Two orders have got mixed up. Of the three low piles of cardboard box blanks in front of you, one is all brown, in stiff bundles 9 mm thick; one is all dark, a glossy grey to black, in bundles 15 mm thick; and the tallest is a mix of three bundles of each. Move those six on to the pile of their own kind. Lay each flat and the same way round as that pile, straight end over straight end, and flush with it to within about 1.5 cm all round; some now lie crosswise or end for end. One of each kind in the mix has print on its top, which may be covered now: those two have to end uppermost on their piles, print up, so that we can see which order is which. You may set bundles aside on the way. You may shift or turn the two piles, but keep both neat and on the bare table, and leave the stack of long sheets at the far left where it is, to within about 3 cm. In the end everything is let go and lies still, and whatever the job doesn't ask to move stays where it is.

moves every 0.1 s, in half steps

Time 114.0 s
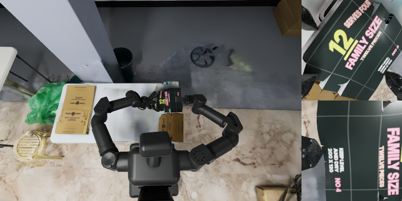C571 R581805364490596525500475597000e628710279 L523807348559581509551472418086e425714303

R434490570501488508500 L537470569501504491500
R434492570500490510500 L537472569501504491500
R432492562500490510500e455524544 L535474560501504491500
R433494550501490508500e458524537 L536476549501504491500
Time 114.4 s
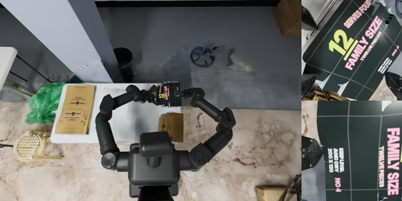C571 R580805378490596526501474597000e621713287 L522807362558581509551472419086e433713307

R434498543501490508500 L538480540501504491500
R439498532500490507500 L538480530501504491500
R444494526500490507500 L538478523501504491500
R447502516500490507500 L536490509501504491500
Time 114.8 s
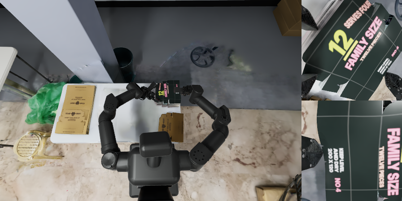C571 R580806385490596526501474597000e616715291 L521808369558581509551473419086e438713308

R451514506500490507500 L534500500501504491500
R458518499500492507500 L529506494500504493500
R467516498501494506500 L524504495499504494500
R475508497500496503500 L517500497501502496500
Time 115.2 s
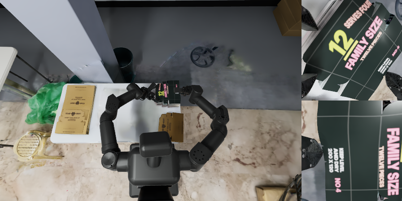C571 R580810385490596526500474597000e615716292 L521812369558581509551472418085e440715308

R482506497 L508498499500500497500
R491500499500498500500 L500496500500500500500
R498500499 L493498500
R504490501500498497500 L487490498499500504500
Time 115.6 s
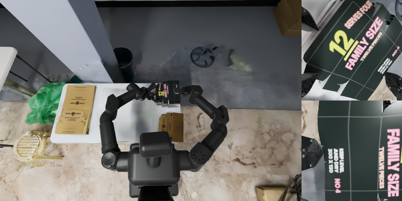C571 R580810385490596525499474597000e615716292 L520812369558581509551473418083e439715308

R512482501499500494500 L483482500498500506500
R515456503502500494500 L485454504501500506514
R513436502501500496500 L482434504e472466502
R508454506 L491450506502500501496e480480500
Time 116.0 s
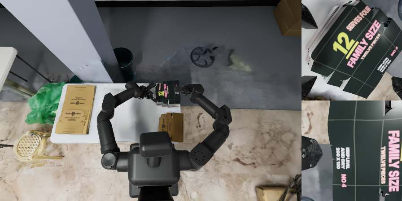C571 R582802384493597525499475597000e617713291 L517804369555583509552474419092e436710308

R501480506e504502495 L500478507500500500490
Re501508496 L503496500500500500489
hold
hold
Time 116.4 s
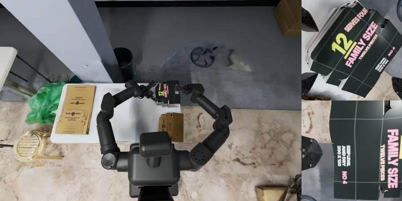C571 R582801385494597525499475597000e618713291 L517803369555583509552475418082e435710308

hold
hold
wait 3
R512462504500500500540 L488462496500500500526
R522426507500500500540 L476426495500500500526
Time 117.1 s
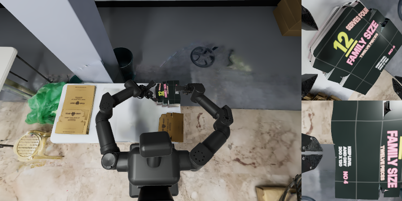C571 R584797384494597524499476597016e619712290 L515799368555583508552474419093e433708308

R525412513503500500540 L475410504503500500521
R520420510503498500540 L480420503503500500508
R511456505503498500540 L490454500
R505482506503500500540 L496482505
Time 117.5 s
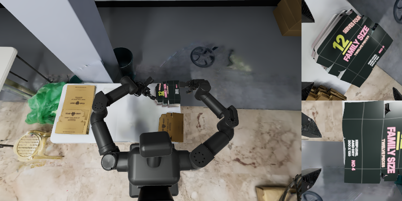C571 R587784386494596526498474597069e622707289 L512786368555583509552474419108e428701307

R498500499500500500540
R498500499500500500533
R498502499500500500521
R500502500500500500510
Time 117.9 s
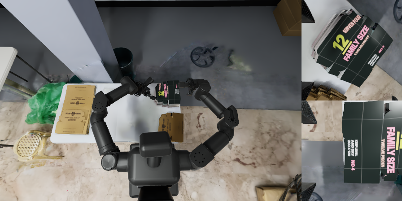C571 R587784386494596526498474596107e622707289 L512786368555583509552474419107e428701307

hold
hold
hold
hold
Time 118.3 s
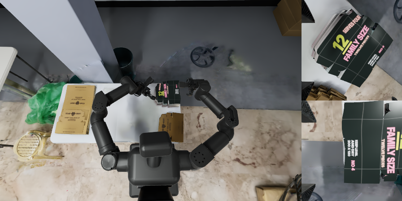C571 R587784386494596526498474596108e622707289 L512786368555583509552474419107e428701307

hold
hold
hold
hold
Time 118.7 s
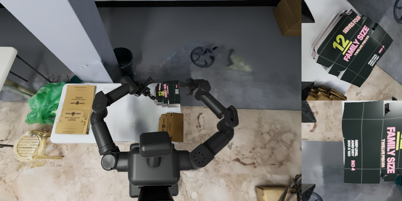C571 R587784386494596526498474596108e622707289 L512786368555583509552475419107e428701307

hold
hold
hold
hold
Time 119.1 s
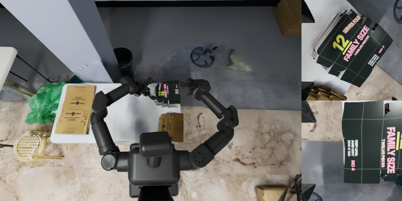C571 R587784386494596526498474596108e622707289 L512786368555583509552475419107e428701307

done
